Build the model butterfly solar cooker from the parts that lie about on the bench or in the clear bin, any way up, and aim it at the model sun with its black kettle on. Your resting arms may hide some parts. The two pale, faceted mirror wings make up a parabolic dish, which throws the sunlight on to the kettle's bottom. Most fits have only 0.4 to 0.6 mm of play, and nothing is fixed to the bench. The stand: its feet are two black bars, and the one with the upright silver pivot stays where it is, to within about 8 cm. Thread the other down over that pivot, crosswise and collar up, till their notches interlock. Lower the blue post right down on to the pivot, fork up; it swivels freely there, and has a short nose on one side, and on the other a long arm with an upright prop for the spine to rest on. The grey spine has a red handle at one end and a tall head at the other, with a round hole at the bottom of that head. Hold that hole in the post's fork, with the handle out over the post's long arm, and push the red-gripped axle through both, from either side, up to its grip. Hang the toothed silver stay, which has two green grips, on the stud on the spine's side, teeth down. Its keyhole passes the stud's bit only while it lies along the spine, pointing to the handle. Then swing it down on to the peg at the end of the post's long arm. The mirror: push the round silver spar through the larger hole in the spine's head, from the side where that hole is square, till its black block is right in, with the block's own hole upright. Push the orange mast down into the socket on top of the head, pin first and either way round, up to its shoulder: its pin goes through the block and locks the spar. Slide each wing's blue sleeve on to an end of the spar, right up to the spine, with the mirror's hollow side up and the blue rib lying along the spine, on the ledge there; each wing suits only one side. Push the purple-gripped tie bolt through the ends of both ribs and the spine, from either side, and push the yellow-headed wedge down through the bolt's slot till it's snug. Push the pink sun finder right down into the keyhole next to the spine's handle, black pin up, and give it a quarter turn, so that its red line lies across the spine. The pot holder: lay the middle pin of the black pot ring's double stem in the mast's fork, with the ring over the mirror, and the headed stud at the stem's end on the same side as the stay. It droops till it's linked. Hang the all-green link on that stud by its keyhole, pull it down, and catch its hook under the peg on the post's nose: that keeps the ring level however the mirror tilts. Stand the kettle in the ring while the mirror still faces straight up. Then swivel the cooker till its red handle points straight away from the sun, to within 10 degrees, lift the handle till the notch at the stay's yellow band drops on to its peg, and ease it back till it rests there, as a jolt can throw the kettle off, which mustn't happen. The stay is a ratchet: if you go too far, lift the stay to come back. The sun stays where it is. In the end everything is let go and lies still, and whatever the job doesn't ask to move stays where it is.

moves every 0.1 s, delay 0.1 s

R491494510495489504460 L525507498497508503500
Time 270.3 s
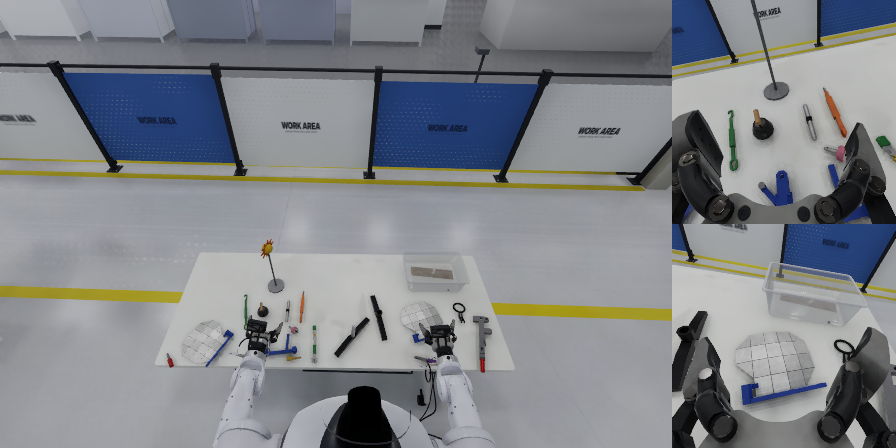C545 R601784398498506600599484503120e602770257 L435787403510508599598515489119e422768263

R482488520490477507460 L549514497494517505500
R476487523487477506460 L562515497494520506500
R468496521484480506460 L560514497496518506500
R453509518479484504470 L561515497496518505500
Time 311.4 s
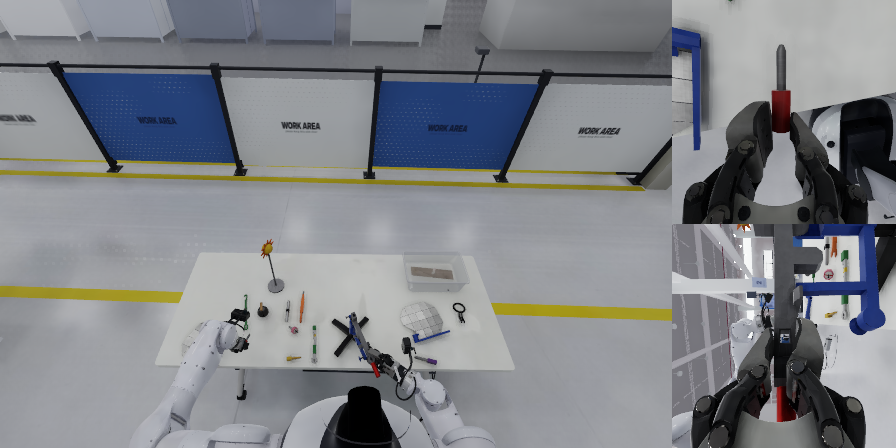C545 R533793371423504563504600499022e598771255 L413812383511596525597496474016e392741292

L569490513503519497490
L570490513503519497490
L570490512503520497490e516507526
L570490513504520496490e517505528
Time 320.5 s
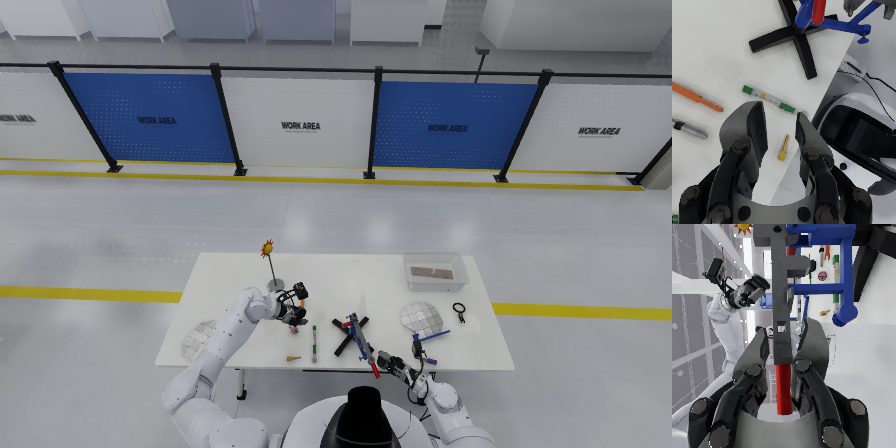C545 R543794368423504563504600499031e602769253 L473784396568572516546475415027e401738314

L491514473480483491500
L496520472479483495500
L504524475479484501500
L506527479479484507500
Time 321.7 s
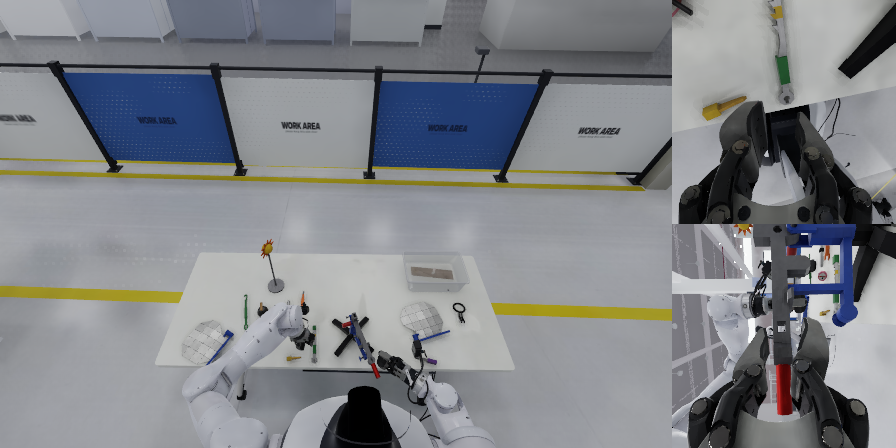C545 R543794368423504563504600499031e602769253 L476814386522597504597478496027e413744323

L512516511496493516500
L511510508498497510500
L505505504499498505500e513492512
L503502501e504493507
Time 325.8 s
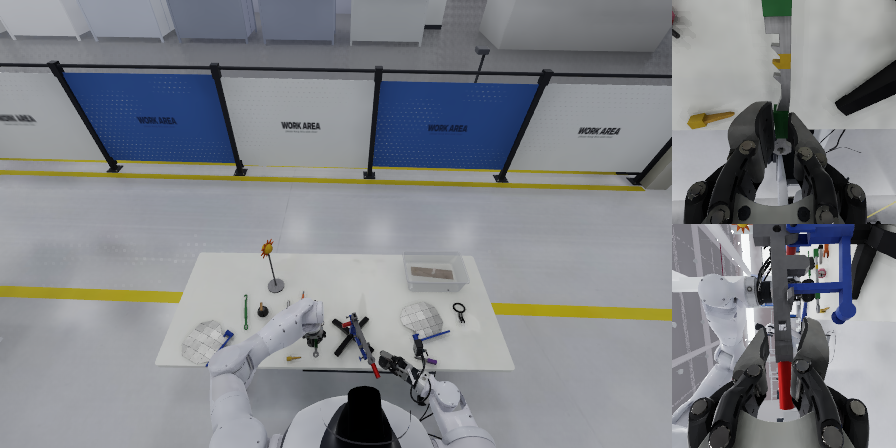C545 R546793369421506561506600497031e605768256 L484816392510599506599490503012e424739334

R538468535502487488500 L526444516513505484490
R530467547503486487500 L529445513511507487490
R521469554503485486500 L530445511510508490490
R506474555502486488500 L538451505507509494490
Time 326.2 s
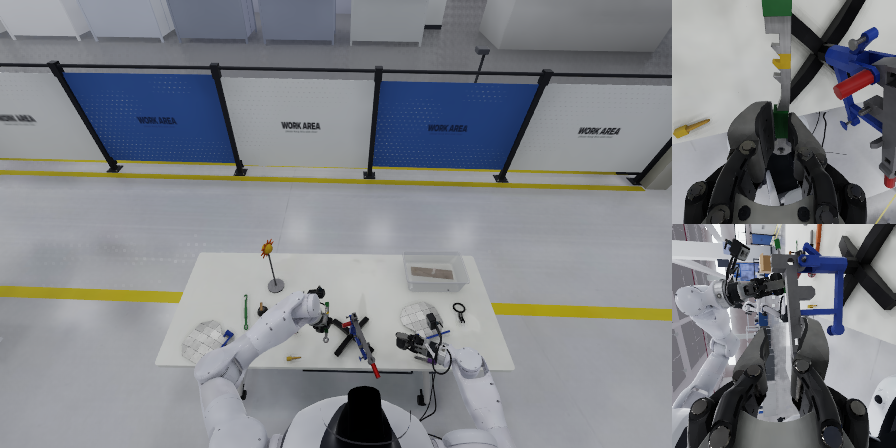C545 R560782383413520545523597501031e617763275 L495794397532592521595469491012e419737332

R498478555502488491500 L545457499505510497490
R492487540501492495500 L555470490502511499490
R491491528501497497500 L559481485500510501490
R494498513 L562494481497509503490
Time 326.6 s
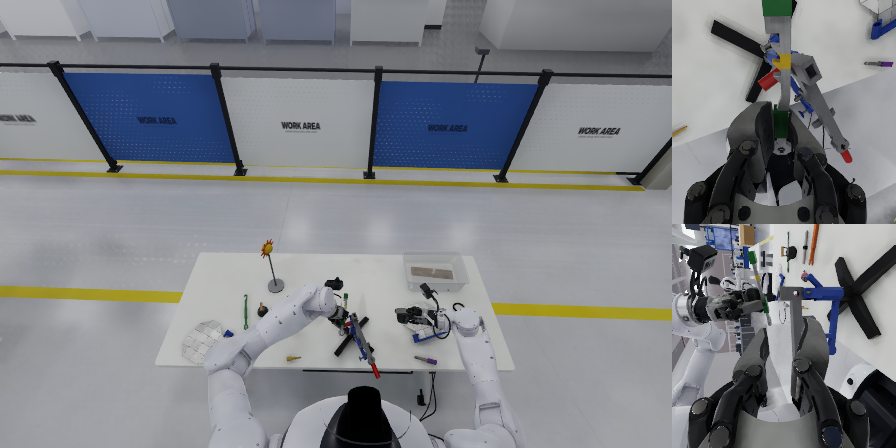C545 R560775401410529533533594507031e616757301 L513780395538590520591467477012e427733338

R496499504 L563500481495509504490
Re506495501 L559504482494507504490
R498501499e507494501 L555504484495505503490
R499502499 L541504488497503502490
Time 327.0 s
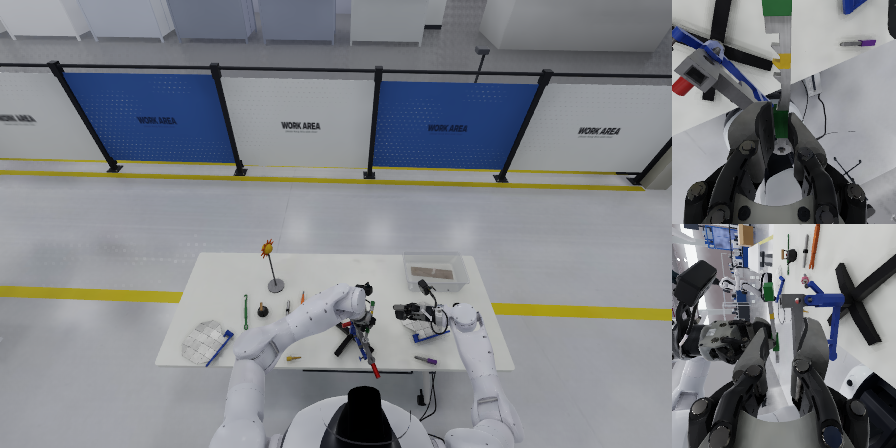C545 R559774403410529533533594507031e616756304 L536780388535593510590469470012e445730344

L529503491
L513502496
L505501499e504494502
Le500494502
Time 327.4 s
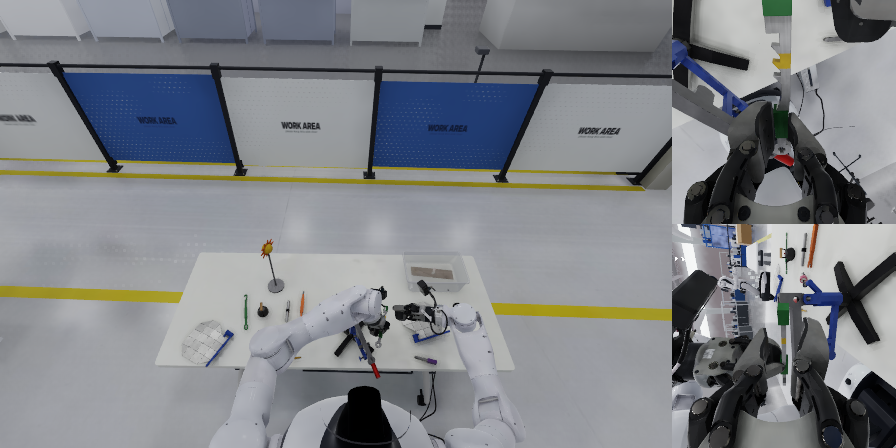C545 R559775403410530532534594507031e616755304 L546781384534594507590469468012e455729344

L499500502
hold
hold
hold
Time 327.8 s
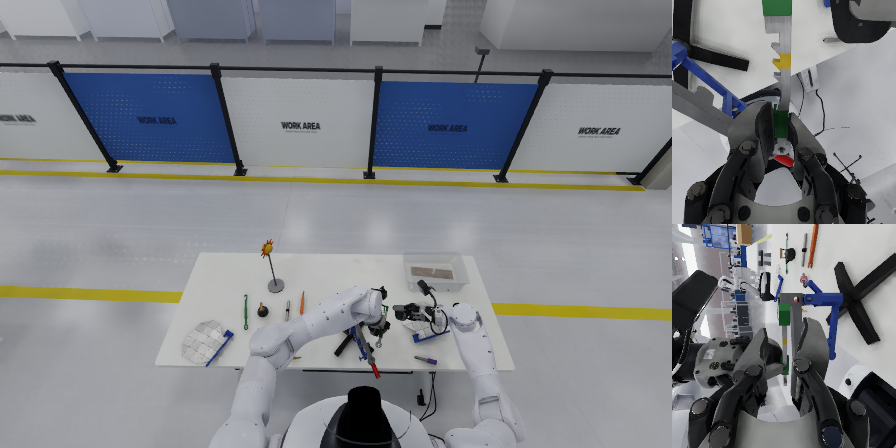C545 R559775403410530533534594507031e616755304 L546781384534594508590470468012e455728345

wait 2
R493502502500499501500
R488504504
R488505504500499502500
R490504503
R491504503
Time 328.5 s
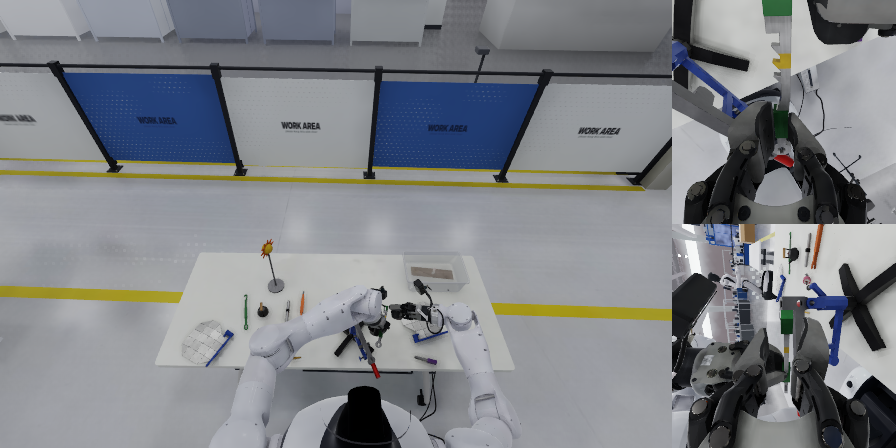C545 R555775404409528532532594509031e614756306 L546781384534594508590470469012e455728345

R492504503
R494504502
R494503502
R494503502e500498503
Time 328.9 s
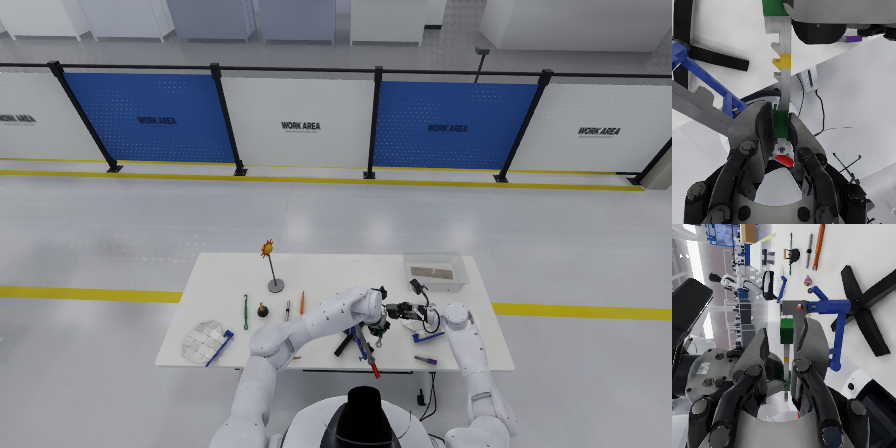C545 R552776405409527532531595509031e613756307 L546781384534594508590470469012e455728345

R495503502e502497502
R497503501
R498503501
R499502501500500501469
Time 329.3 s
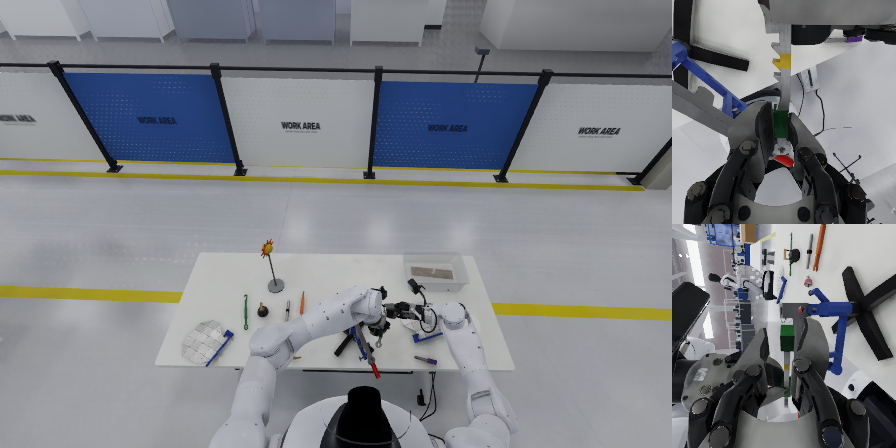C545 R550777406409527531531595509031e613755308 L546781384534594508590470469012e455728345

R499502500500500501469
R500501500499500500481
R500501500499500500489
R500501500499500500489
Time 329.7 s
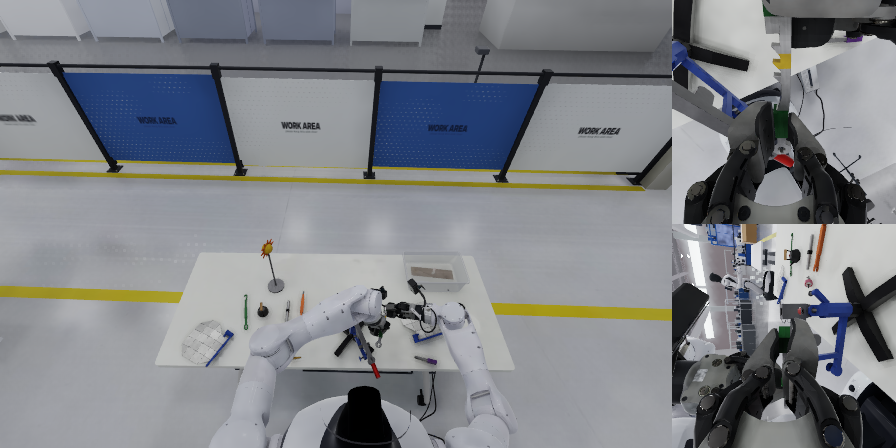C545 R550777406409527532531595509012e613756308 L546781384534594508590470469012e455728345

R500501499500500500489
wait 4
L500500501500500500514
L500500501500500500511
L500499501500500500509
L500499500
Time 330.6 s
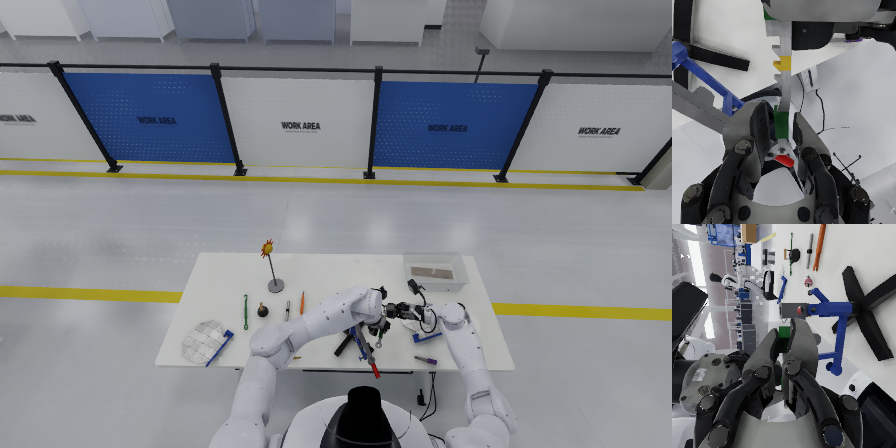C545 R550777406409527531531595508012e613756308 L546781385534594507590470469022e455727345

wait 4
L496491499
L493482498
L492478500
L493481500
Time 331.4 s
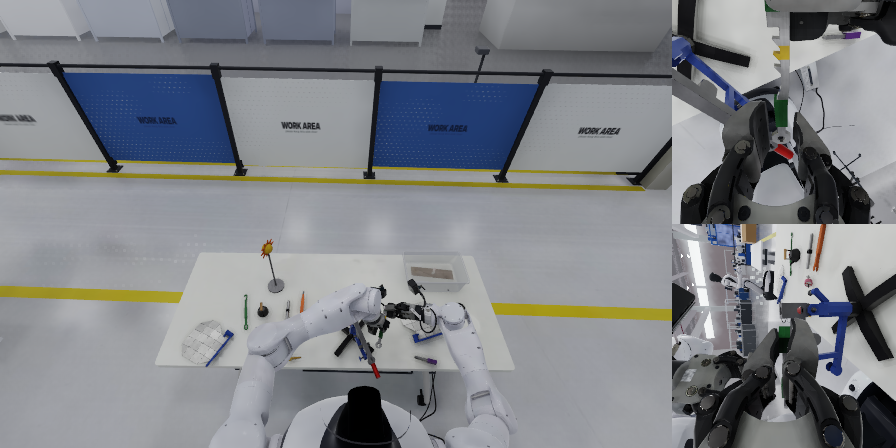C545 R550777406409527531531595509012e613756308 L544777384534594507590470468022e453725346

L495487500e492484504
L496491500e494484504
L495496503
L497499502
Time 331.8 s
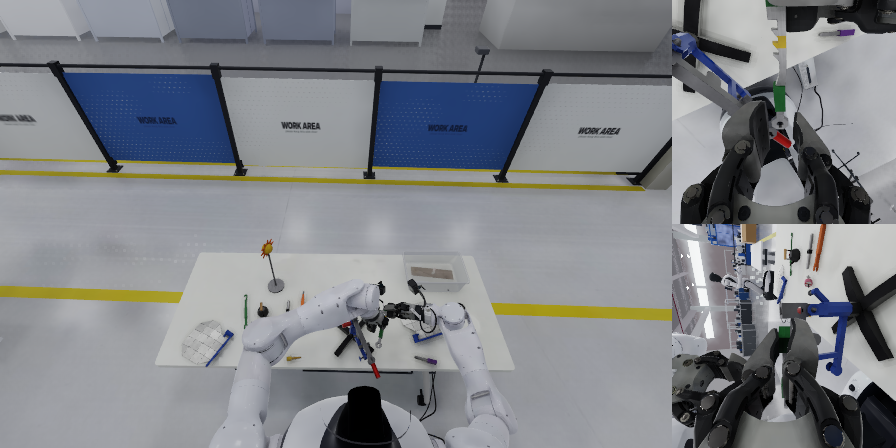C545 R550777406409527531531595509012e613756307 L543772384534594507590469468022e451721347

hold
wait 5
R521497491498500501490 L498493500500500500508
R542494481495500502490 L495486500500500500508
R545493481488500505490 L494482501501501498505
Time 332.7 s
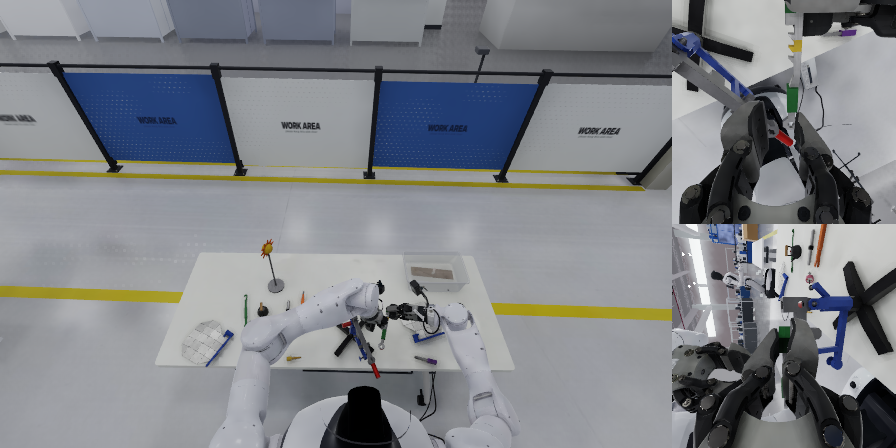C545 R555776403408527530530595507012e615755306 L542770384534594507590470469027e450719347

R532491483483499508490 L494481502502502497500
R520492488478499510490 L494481502503505493500e479492499
R515493492475500510490 L494480502505508490500e473495497
R509494494473502510490e508489504 L489481505509510487500
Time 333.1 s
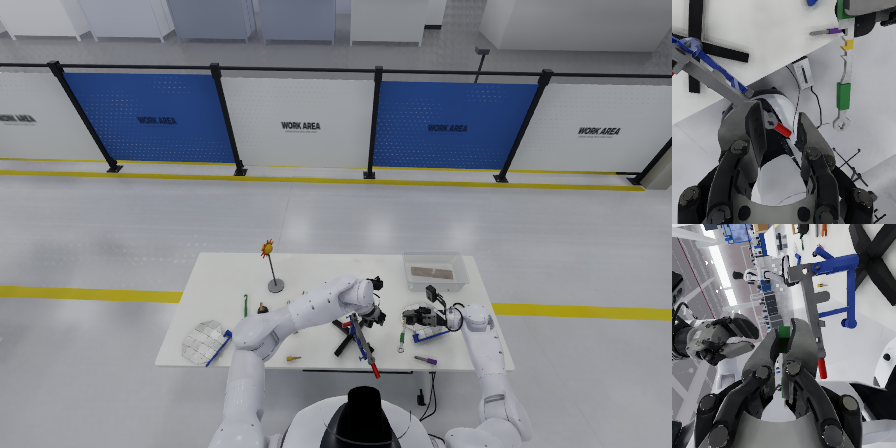C545 R567773396405522522518597482012e620752304 L540763384541591508586464462030e444717347

R507495493472504509490e511489499 L489480504510511483500
R506498491472506506490 L488482503511512481500
R503497491473507506490 L489483504513513481500
R501496491475510506490 L491485504515512480500
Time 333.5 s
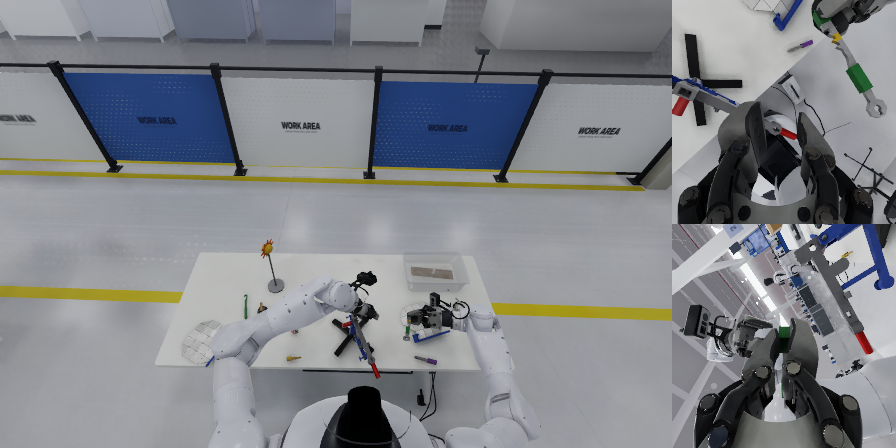C545 R570770394404518521503583444012e623749302 L537754386564576512567454441030e429722343

R500495492476514505490 L492486505515511480500
R499496492480513504490 L493492504513509484500
R498496492485512504490e506505473 L496495505512507486500
R498496494488512504490e505505475 L499496504511506487500
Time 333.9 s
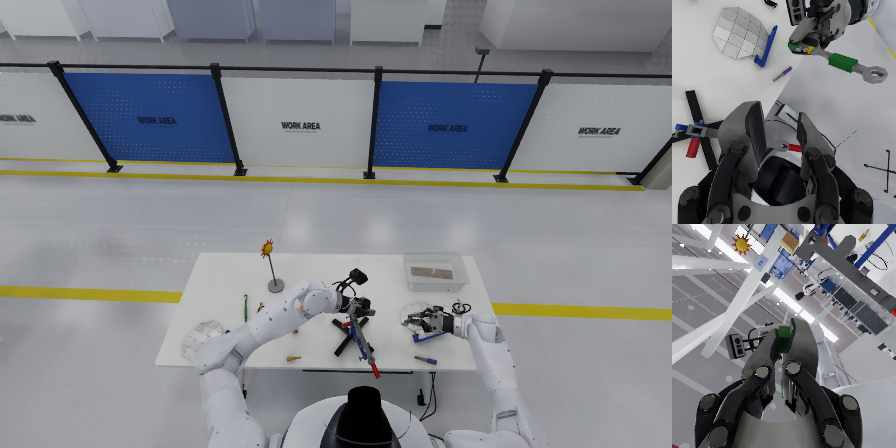C545 R570768391408519533484561422012e625752293 L535748388584553514543453423030e419729336

R498500493488511502490 L500497504510504488500
R497499495489512503490 L503497505509503490500
R496498495490513503490e501505475 L506498506509503491500
R495499494490515503490 L508497506508502492500
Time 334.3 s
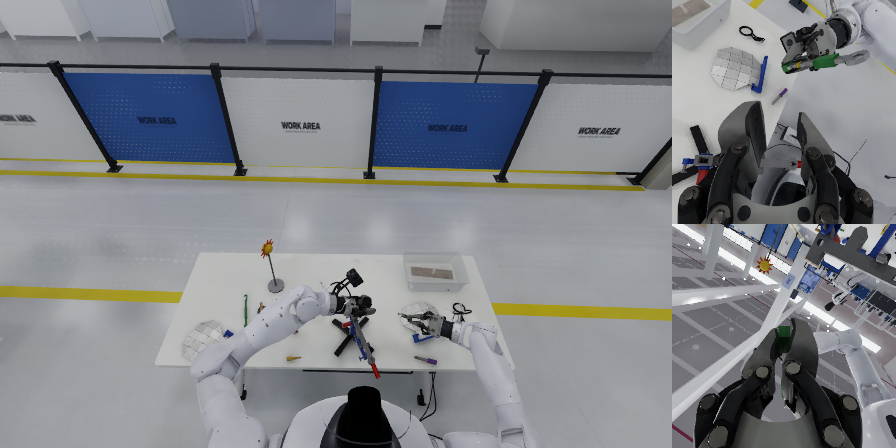C545 R569768390414522547467546417012e626755283 L536746389592536515530460413030e417733333

R495500494490517502490 L510497505506502493500
R493499494489520504490e503498469 L510497505505502495500
R493498494489523505490e503497469 L509498505503501496500e510509501
R490502492489523505490 L506499503e507507500
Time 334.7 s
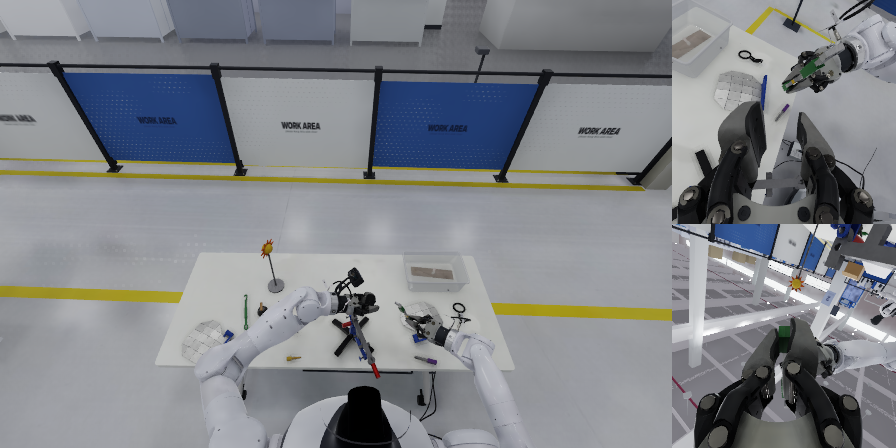C545 R568768390430527566442531425012e625757271 L540744391595526515524465409030e419736332

R488501492490524507490 L503500501
R487500493492525508490
R485499494493525509490
R481502493493523510490
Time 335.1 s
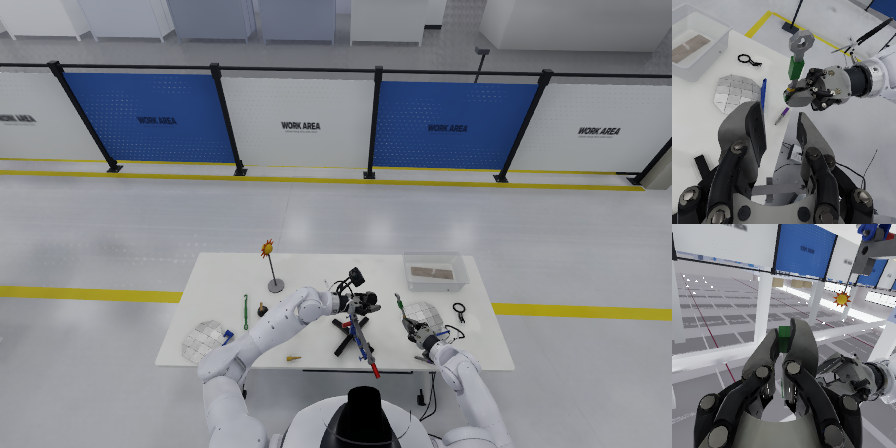C545 R566769389456532584415516450012e617762262 L541744392596525515523465409030e420737333

R479503494495521510490
R478505495496516508490
R476506495497511507490
R479505497499505504490
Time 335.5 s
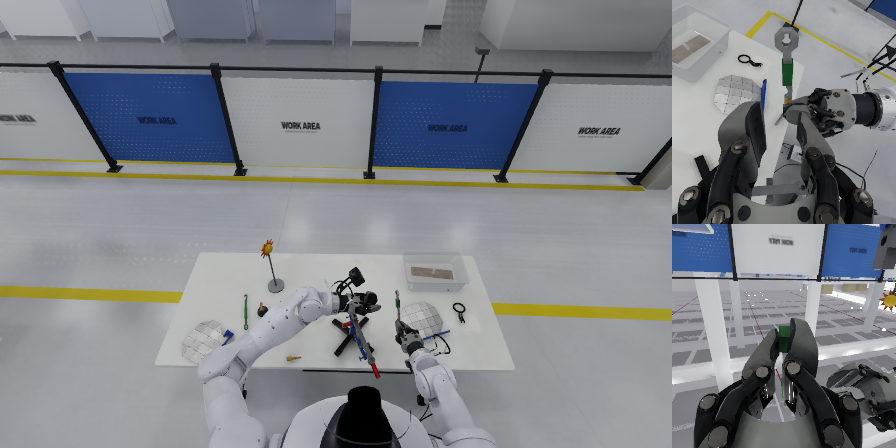C545 R559770387478534591403503476012e604770259 L541744392596525515523465409030e420738333

R480506497499501502490
R487505498e487505499
R490505499e489504498
R495504499
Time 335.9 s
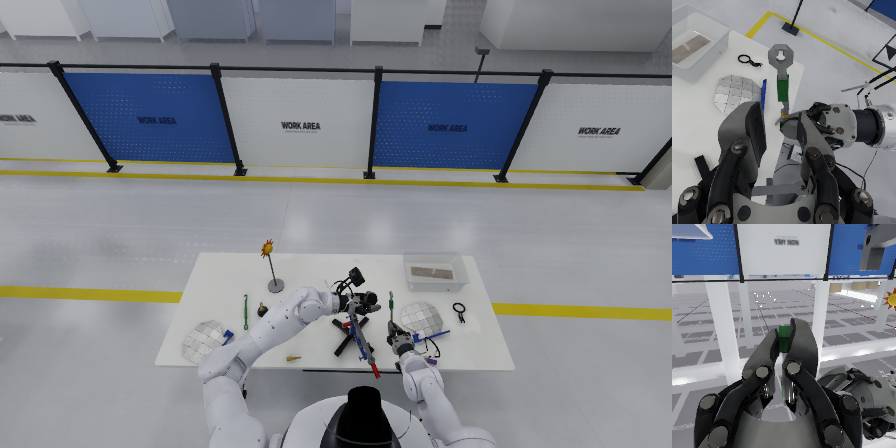C545 R553772387480534592402500479012e598772259 L541744392596525515523465409030e420738333

R498503499
hold
hold
L508502502
L514503503
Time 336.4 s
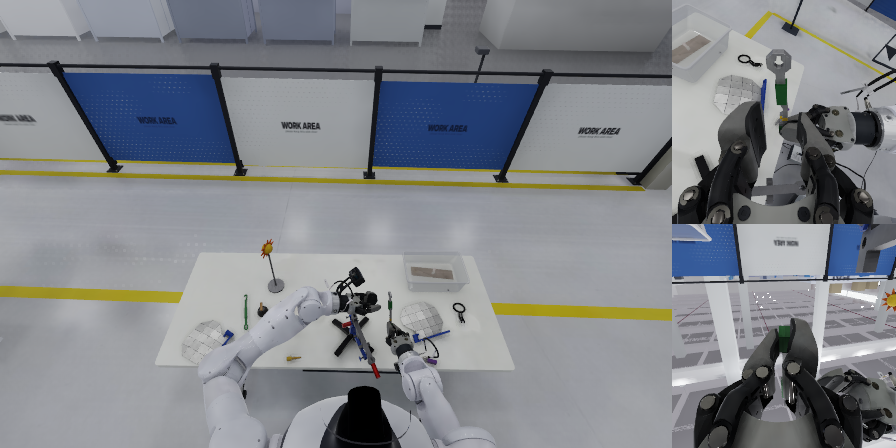C545 R553772386480535592402500479012e597772259 L541744392596525515523465409030e421738333

L514503502
L512502502
L510502502
L509502501
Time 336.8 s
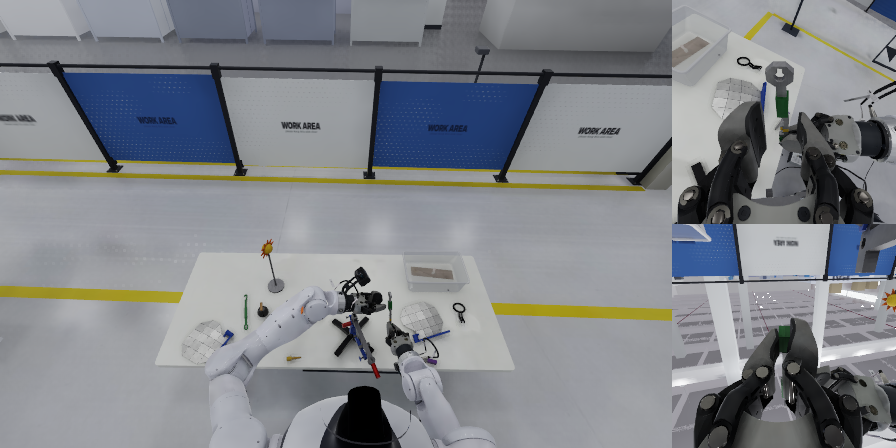C545 R552772386480535592402500479012e597772259 L546745393596525515523465409030e425738334

L507502501
L507502501500501500500
L507502502
L506502501
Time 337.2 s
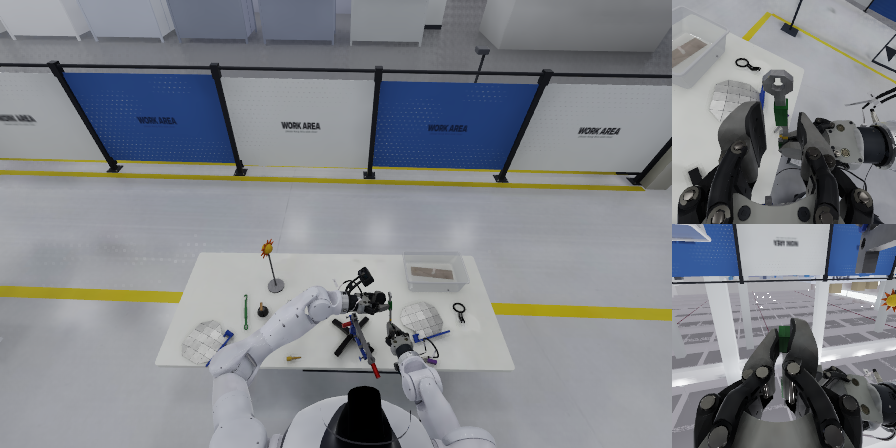C545 R552773386480535592402500479012e597772259 L549746393596524514522465409030e427739335

L505501500
L504501500
L502500501500500500470
L501500500500500500470
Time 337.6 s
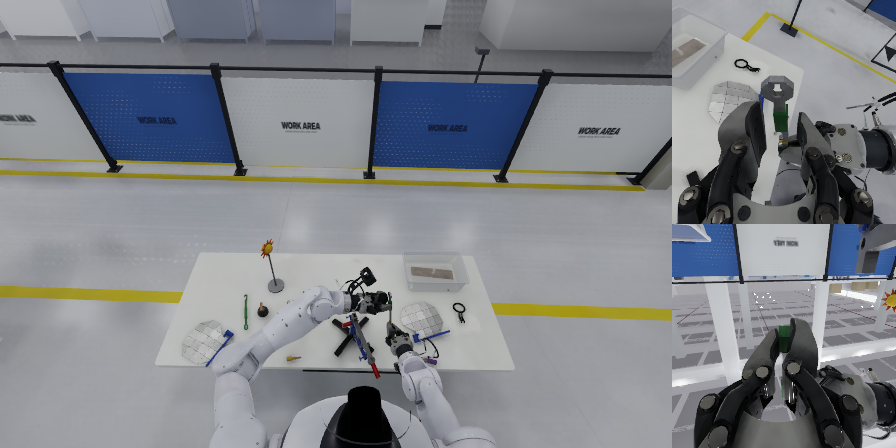C545 R552772386480535592402500479012e597772259 L551746394596524514522465409024e429739336

L501500500500500501482
L501500500501500500489
L500499500501500500489
L500499500500500500489
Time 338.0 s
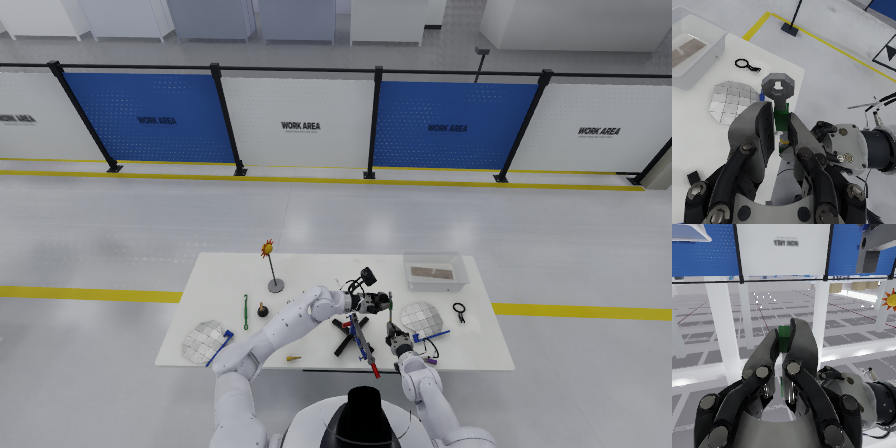C545 R552772386480534592402500479012e597772259 L551747394596525514522465409012e429739336

hold
hold
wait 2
R499500500500500500514
R500500500500500500511
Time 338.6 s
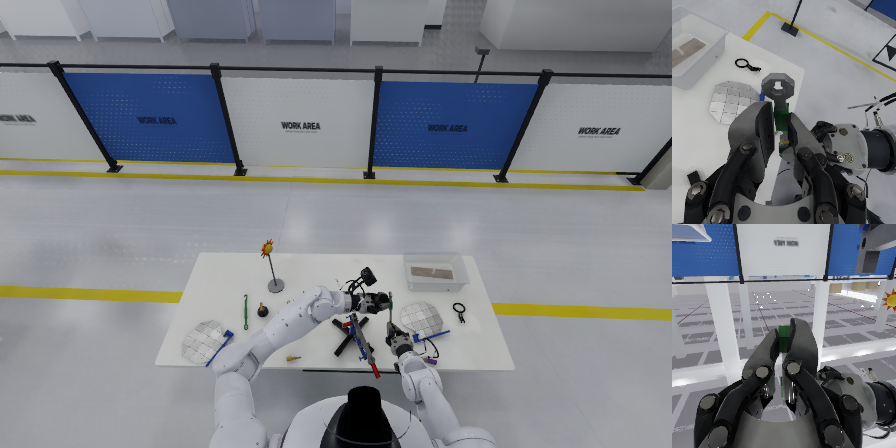C545 R552773386480535592402500479013e597772259 L551747394596525514522465409012e429738336

R500500500500500500509
hold
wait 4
R502497493
R503495487
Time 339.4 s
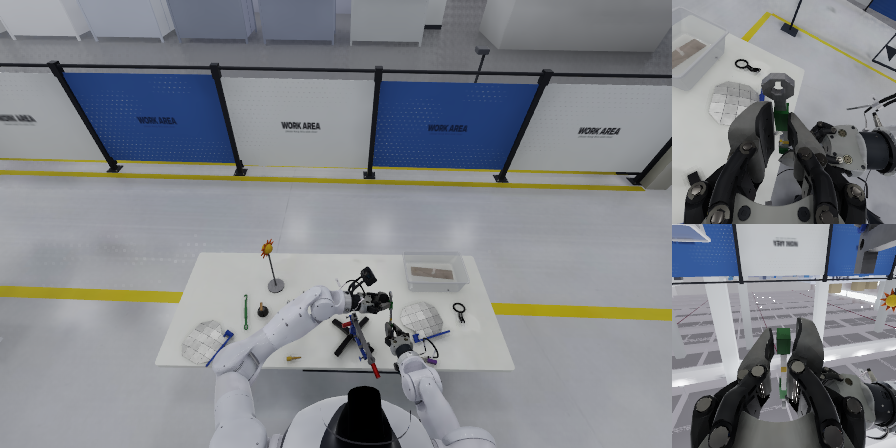C545 R552772386480535592402500479022e597772258 L551746394596525514522465409012e429738336

R504494486
R503496492
R502497494
R502498493
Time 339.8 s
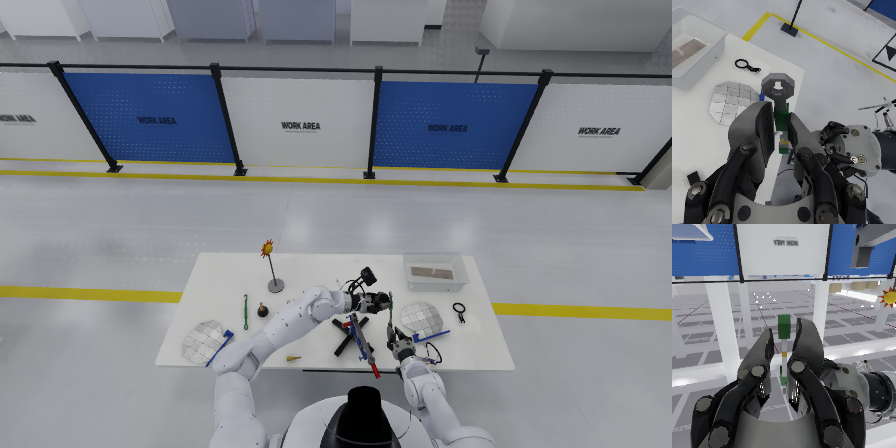C545 R553771382480535592402500479022e598771254 L551746394596525514522465409012e429738336

R502497492
R502497492
R501498494
R501498495
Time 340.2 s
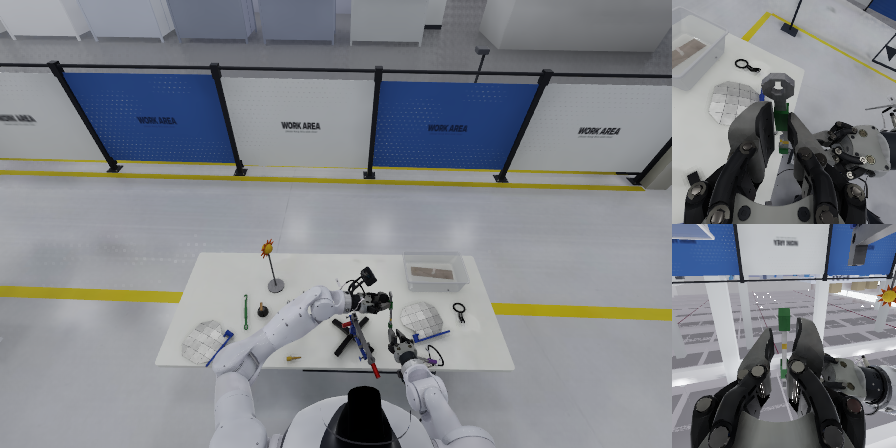C545 R554770379480535592402500479022e599770252 L551746394596525514522465409012e429738336

R502497494
R501498496
hold
hold
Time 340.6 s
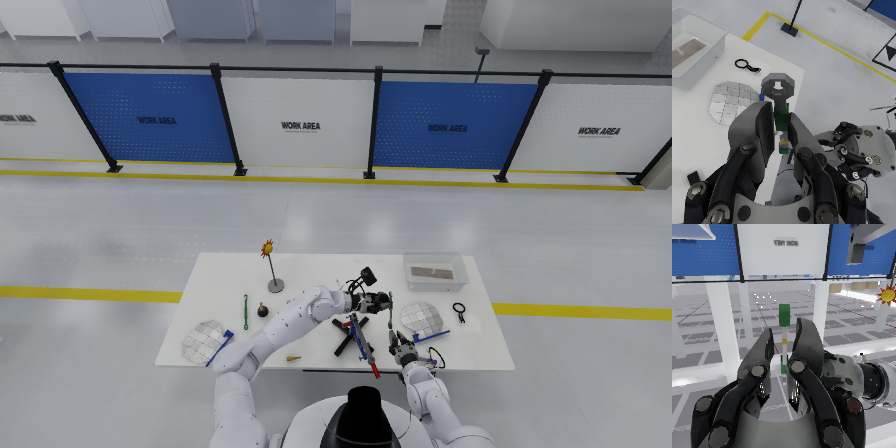C545 R554769377480535592402500479022e600769250 L551746394596525514522465409012e429738336

hold
R505517481502504502513 L479503486492499499490
R510534463504508504513 L459505473485498498490
R511539447500505509508 L448515472479497497490
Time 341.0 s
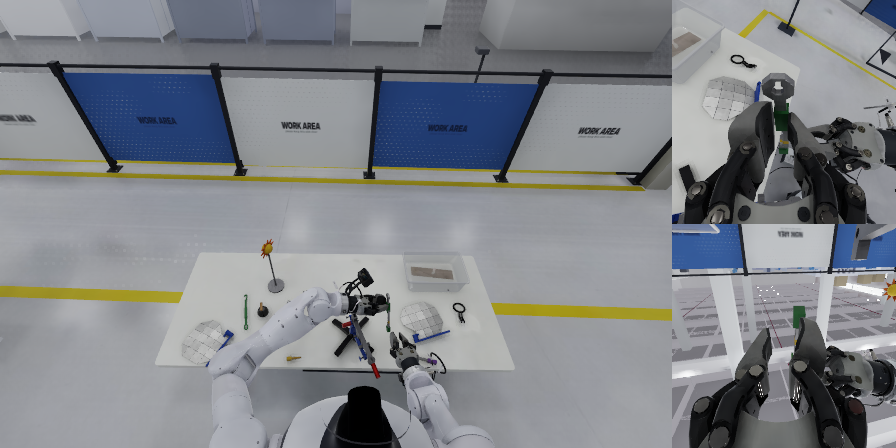C545 R556771374483529594401499483030e600765243 L546747390596525513523458412012e425739333

R512529442499501512500 L449523476474496496490
R501521447499493513500 L452536482472495496490
R486522451498486513500e512461472 L455543486472495495490
R473527465498487509500e502484488 L462552490472495494490e487517471
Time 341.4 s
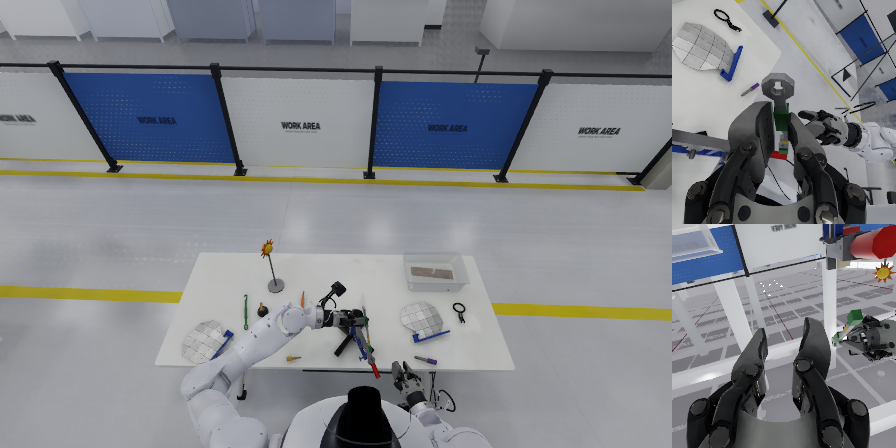C545 R556781353473524593404481478034e602749223 L527756381597523509523428434012e410742321

R466532476498491506500 L466558495472494494490e496520475
R466526491499495504500 L478562495472494492490
R473521501 L486563496472495491490
R482512511 L500561495474496490490
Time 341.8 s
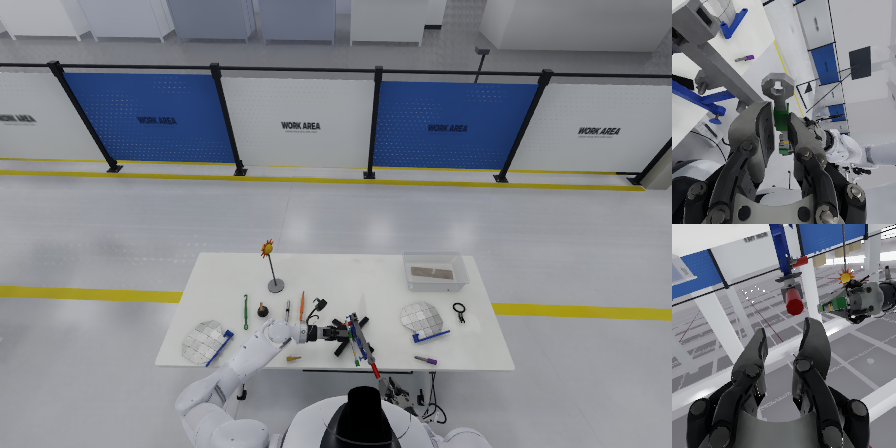C545 R544791345462523590409474468034e600749222 L515778379598516508518407469012e409749313

R487508515 L509559496477497491490
R493504513 L516544497484498493490
R495502509 L519530499490498495490
R497502504500500499474 L516513501495499497490
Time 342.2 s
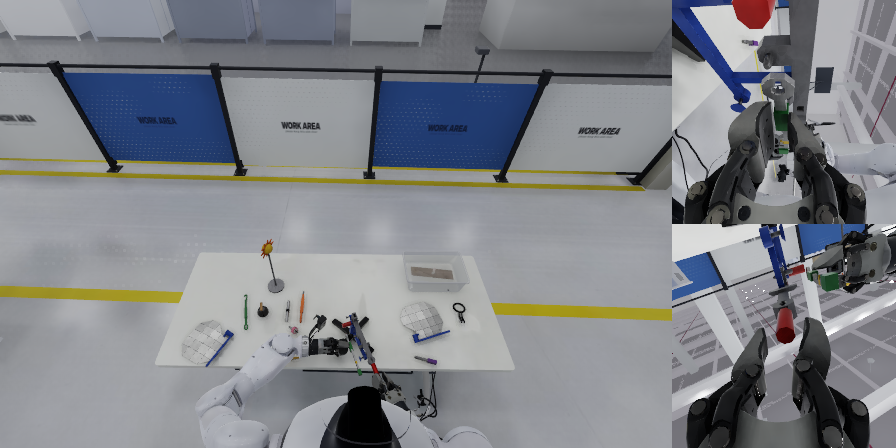C545 R540794350462523590409473468034e597755225 L517798378599508509508400496012e419758312

R498501501500500500474 L512506501
R499502499499500500484 L506500501
R499502500499500500492 L503499500
R499501500500500500492 Le504503498
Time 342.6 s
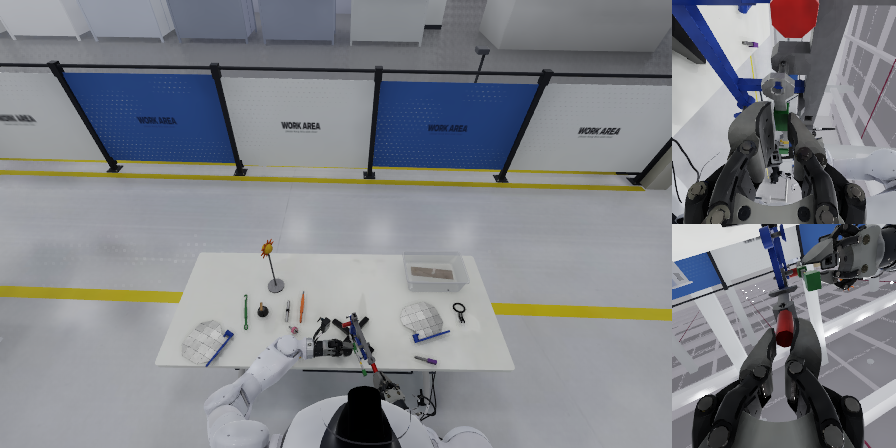C545 R539794351462523590409474468018e596755226 L521801378599507509507400499012e423760313

R499501500500500500492 Le504503498
L502498500
L502499500
L502498500
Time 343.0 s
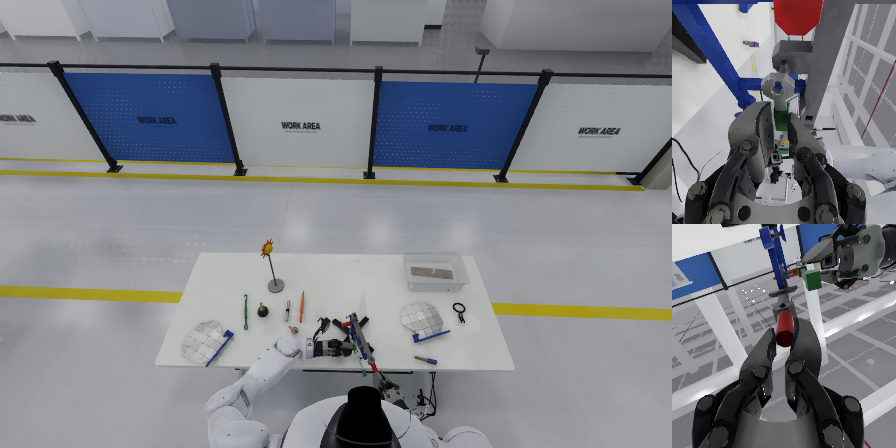C545 R539794351462523590409474468018e596756226 L521801378599507509507400500012e424760313

hold
hold
hold
hold
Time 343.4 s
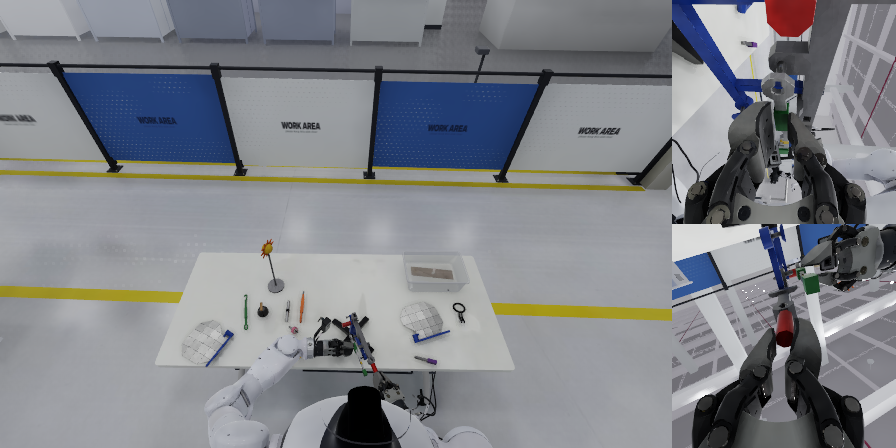C545 R539794351462523590409474468018e596756226 L521800378599507509507400499012e424760313

hold
L503500501500500499490
L506500502500501498490
L505500502
L504499504
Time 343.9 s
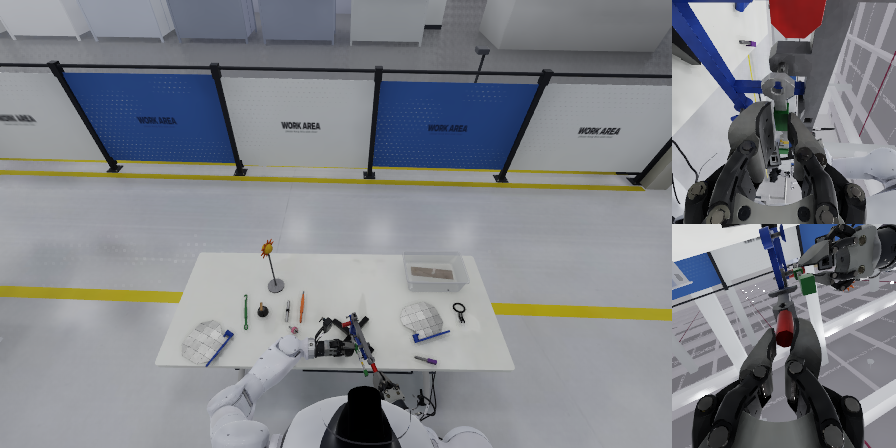C545 R539794351462523590409474468018e596756226 L523801378600505508505400499012e426761313

L505499504
L505499503
L506500502
L506501503
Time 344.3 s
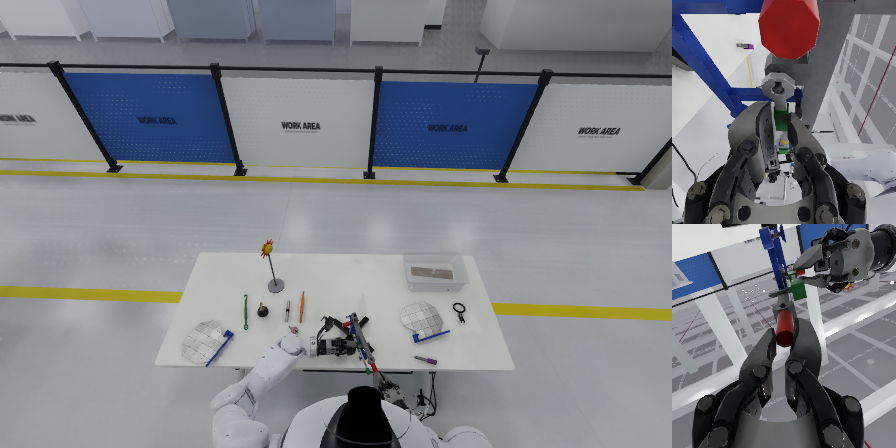C545 R539794351462523590409474468018e596756226 L524800379600505508505400499012e427761314

L505501502
L503501502
L503501502
L502501501
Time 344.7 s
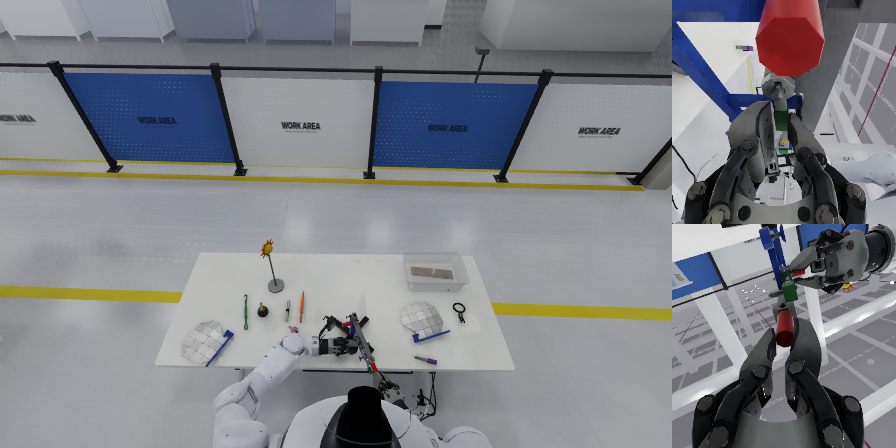C545 R539794351462523590409474468018e596756226 L526800380600505508505400499012e429761315

hold
hold
hold
L500500500
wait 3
L500502500505500502490
L499504500510500504490
L499504500511500505490
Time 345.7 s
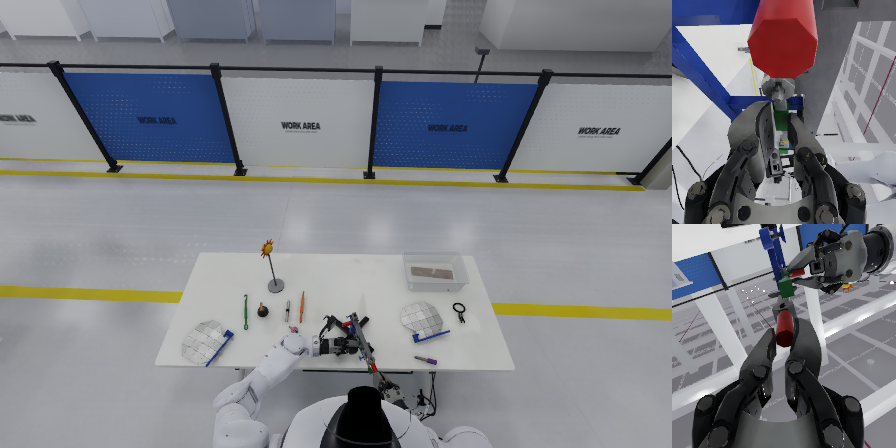C545 R539794351462523590409474468018e596756226 L527801380599506509506400494012e429761315

L498504500511500505490
L498504500511500504490
L498504500511501504490
L499503500510501504490
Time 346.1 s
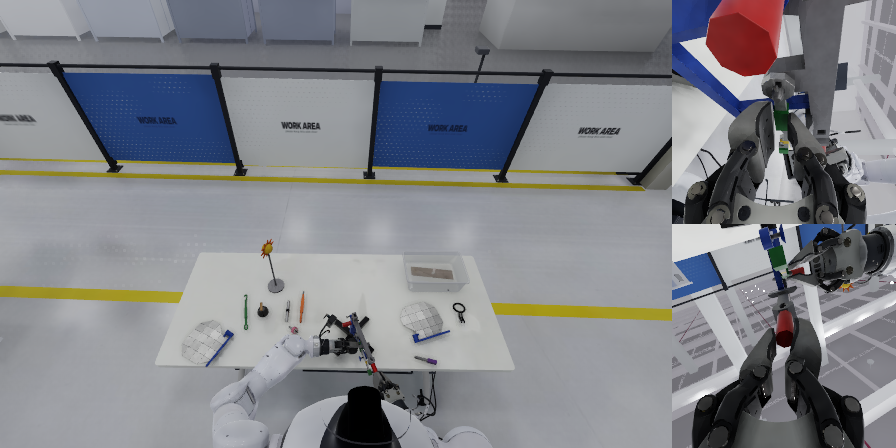C545 R539794351462523590409474468018e596756226 L526802380599510510512403478012e427760315

L499503501510500504490
L499503501510500504490
L498503501509500503490
L498503501509500503490
